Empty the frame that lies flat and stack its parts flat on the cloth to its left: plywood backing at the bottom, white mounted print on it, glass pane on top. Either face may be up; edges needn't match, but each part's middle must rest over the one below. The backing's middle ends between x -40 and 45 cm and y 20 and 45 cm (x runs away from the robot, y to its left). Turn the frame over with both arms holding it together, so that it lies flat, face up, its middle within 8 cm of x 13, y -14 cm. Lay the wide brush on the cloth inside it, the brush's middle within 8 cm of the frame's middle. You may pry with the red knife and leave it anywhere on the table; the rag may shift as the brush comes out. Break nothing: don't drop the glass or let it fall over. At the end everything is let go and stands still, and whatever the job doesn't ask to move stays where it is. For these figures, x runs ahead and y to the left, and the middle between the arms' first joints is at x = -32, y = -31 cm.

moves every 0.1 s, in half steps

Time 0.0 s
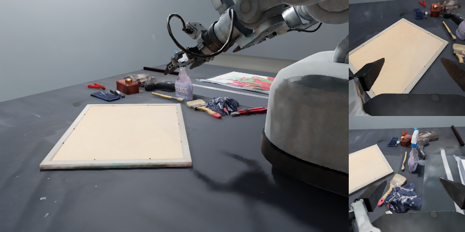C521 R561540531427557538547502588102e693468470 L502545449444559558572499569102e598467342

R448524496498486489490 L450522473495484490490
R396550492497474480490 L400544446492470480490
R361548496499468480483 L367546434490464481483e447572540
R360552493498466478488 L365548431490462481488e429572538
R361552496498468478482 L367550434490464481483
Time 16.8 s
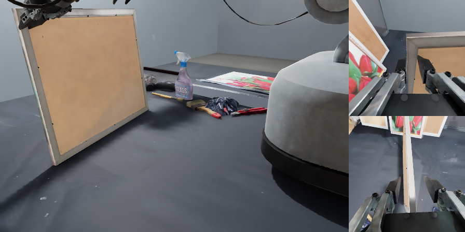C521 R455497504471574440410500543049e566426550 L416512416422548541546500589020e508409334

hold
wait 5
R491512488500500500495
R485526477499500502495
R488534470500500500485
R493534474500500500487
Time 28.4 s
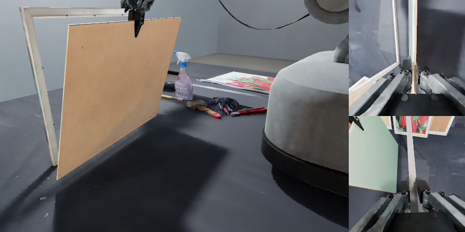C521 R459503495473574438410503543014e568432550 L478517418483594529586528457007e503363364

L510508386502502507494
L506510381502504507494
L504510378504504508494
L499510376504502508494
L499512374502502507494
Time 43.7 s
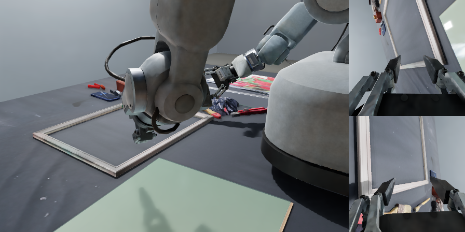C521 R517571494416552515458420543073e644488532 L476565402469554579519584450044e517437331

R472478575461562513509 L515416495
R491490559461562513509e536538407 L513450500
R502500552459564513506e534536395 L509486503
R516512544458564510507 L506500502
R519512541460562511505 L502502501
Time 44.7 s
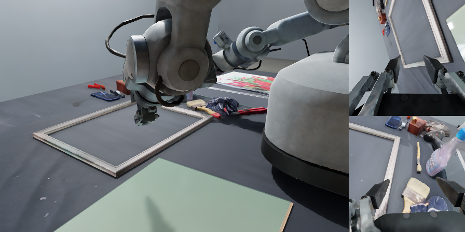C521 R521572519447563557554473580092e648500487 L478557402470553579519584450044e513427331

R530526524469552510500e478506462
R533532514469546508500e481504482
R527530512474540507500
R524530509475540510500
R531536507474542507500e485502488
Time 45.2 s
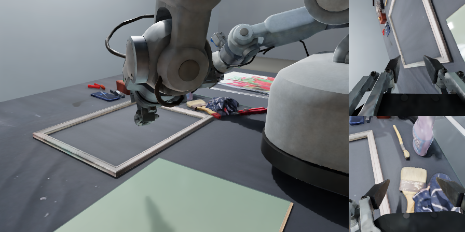C521 R529580524465575557583497555092e643501479 L478557402470553579519585450044e513427331

R522524504484524503500e493502508
R500502504
R497498497
R498500495
R500500496
R500502496
R500502496
hold
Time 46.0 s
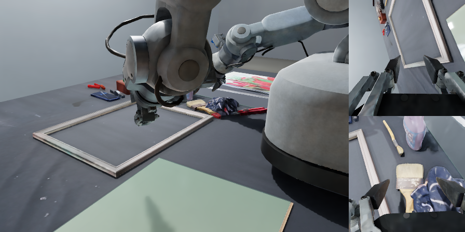C521 R530581524468577556587500550092e642501480 L478557402470553579519585450044e513427331

hold
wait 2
R489520500
R480540501
R484548503e469508538
R492546504e476506549
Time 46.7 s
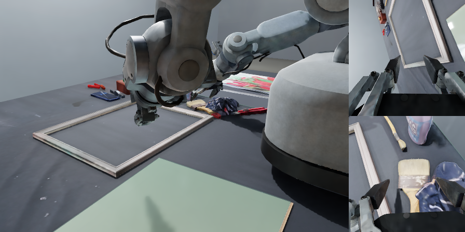C521 R528589524468577555587501549092e638502483 L478557402470553579519585450044e513427331

R496538511
R495536509
R500526506500500500486e486502533
R502516501500500500486e492500540
R500504506503498499473
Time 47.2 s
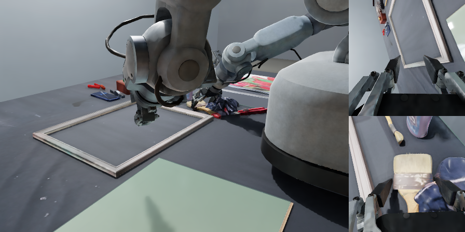C521 R528596525468577556587500550078e635502491 L478557402470553579519585450044e513427331

R499500504500500500481
R500498504500500500488
R500500504500500500488e498500518
R499500502500500500488e496500518
hold
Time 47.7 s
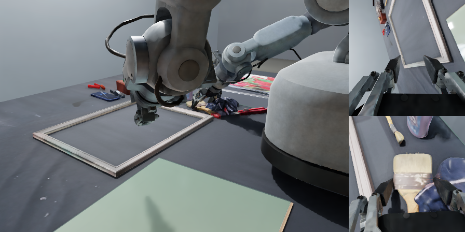C521 R528596526468577556587500550075e635502493 L478557402470553579519585450044e513427331

hold
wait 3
R499480497509498505490
R496460494519496511490
R485456482519486511490
R475462474516476510490e516494538
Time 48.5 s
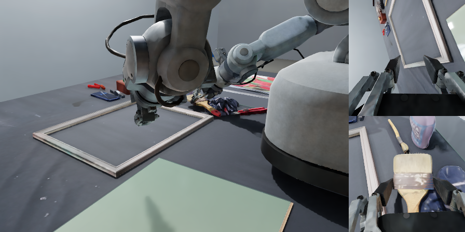C521 R526589524460568562583499555075e637502494 L478557402470553579519585450044e513427331

R458472474508466507490e510492559
R446482472501460503490
R438482471499458502490
R441482470501456503490
R440484467502456501490
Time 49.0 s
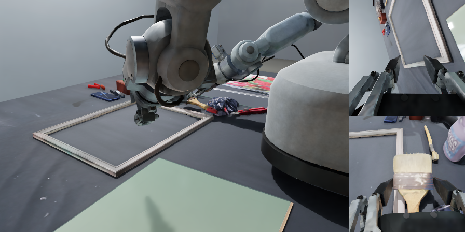C521 R513585516439566544558500581075e638499508 L478557402470553579519585450044e513427331

R437486464501456498490
R430484459501454498490
R430484457501454498490
R429488455499454497490
R426490452500454496490
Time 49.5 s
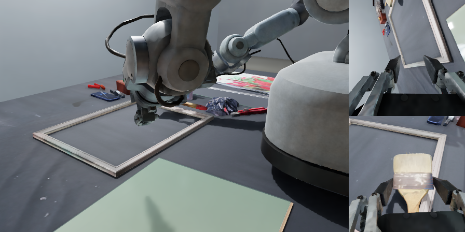C521 R496583503429569515520500598075e628496519 L478557402470553579519585450044e513427331

R423494448502454494490
R418496440501454496490
R414504428501458498490
R412514427501462496490
R414522420501466496490
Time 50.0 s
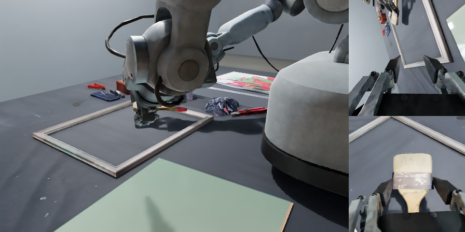C521 R475584484431571487483501598075e606493522 L478557402470553579519585450044e513427331

R415524424503470499490
R442536449503480499490
R466548477503488497490
R490544498503496497490
R499528504
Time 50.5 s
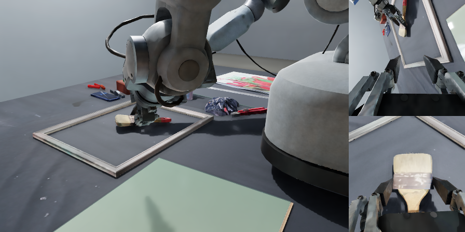C521 R464592473434572479470501596075e588490513 L478557402470553579519585450044e513427331

R501510503
R499502504504496501490
hold
hold
hold
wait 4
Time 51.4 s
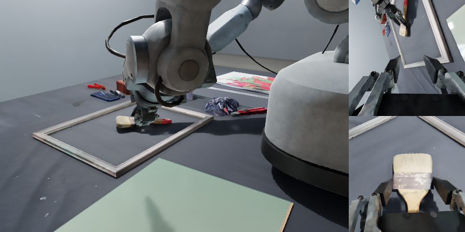C521 R464593474434572479470500595075e586488515 L478557402470553579519585450044e513427331

R501498498500500500514
R500498500500500500514
R511468504500500500511
R524440511
R540416513
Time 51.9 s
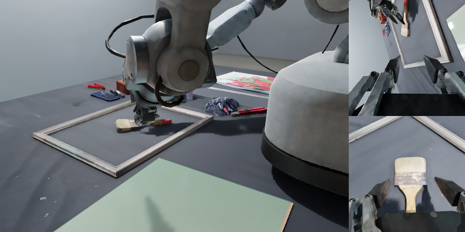C521 R468586476434572480470499595087e591487522 L478557402470553579519585450044e513427331

R552406510
R569408515
R577410516
R580410514
R580408514
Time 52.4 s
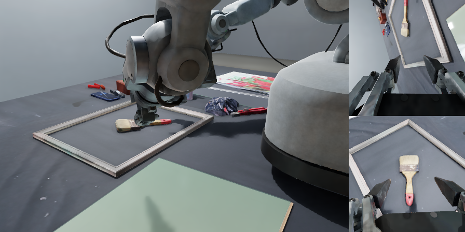C521 R486565482434572479470500595087e610483539 L478557402470553579519585450044e513427331

R547442506
R514476497
R501496496
hold
hold
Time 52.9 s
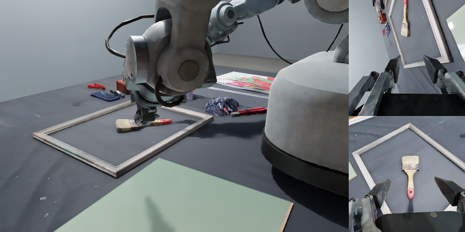C521 R490560482433571478469500595087e616481543 L478557402470553579519585450044e513427331

hold
hold
hold
hold
hold
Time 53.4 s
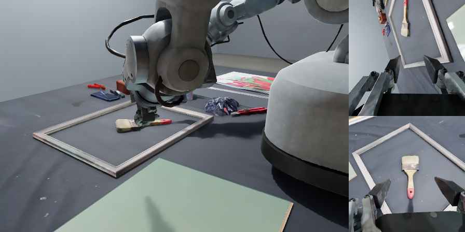C521 R490560482433571479469500595087e616482543 L478557402470553579519585450044e513427331

hold
hold
hold
hold
hold
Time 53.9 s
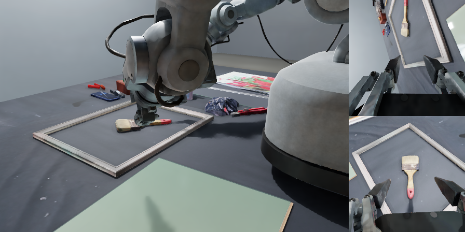C521 R490560482433572479469500595087e616482543 L478557402470553579519585450044e513427331

done
